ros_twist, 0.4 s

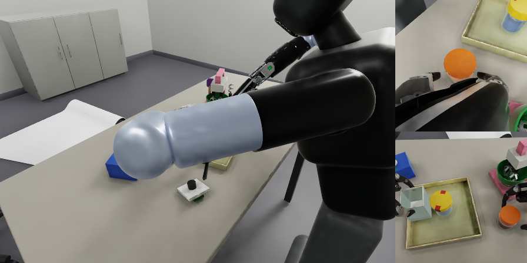R 293 -156 42, -38 61 -70, 85 53 0, 62, tips 0 3 146, -9 82 135, -10 40 76, -28 43 76, -45 48 72. L 323 110 81, 9 -50 -86, 98 17 0, 62, tips -21 -1 143, -11 73 130, 0 49 79, 16 48 69, 34 54 70. Camera -32 591 496, 49 -67 -56, -81 -59 0

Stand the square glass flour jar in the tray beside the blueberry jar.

right_twist: {linear: {x: 0.000, y: 0.000, z: 0.000}, angular: {x: 0.00, y: 0.00, z: 0.00}}
right_gripper: {position: 0.060}
right_thumb: {thumb_x: 0.000, thumb_y: 0.000, thumb_z: 0.000}
right_index: {index_x: 0.000, index_y: 0.000, index_z: 0.000}
right_middle: {middle_x: 0.000, middle_y: 0.000, middle_z: 0.000}
right_ring: {ring_x: 0.000, ring_y: 0.000, ring_z: 0.000}
right_little: {little_x: 0.000, little_y: 0.000, little_z: 0.000}
left_twist: {linear: {x: 0.001, y: -0.001, z: 0.001}, angular: {x: 0.00, y: 0.00, z: 0.00}}
left_gripper: {position: 0.017}
left_thumb: {thumb_x: 0.000, thumb_y: 0.000, thumb_z: 0.000}
left_index: {index_x: 0.000, index_y: 0.000, index_z: 0.000}
left_middle: {middle_x: 0.000, middle_y: 0.000, middle_z: 0.000}
left_ring: {ring_x: 0.000, ring_y: 0.000, ring_z: 0.000}
left_little: {little_x: 0.000, little_y: 0.000, little_z: 0.000}
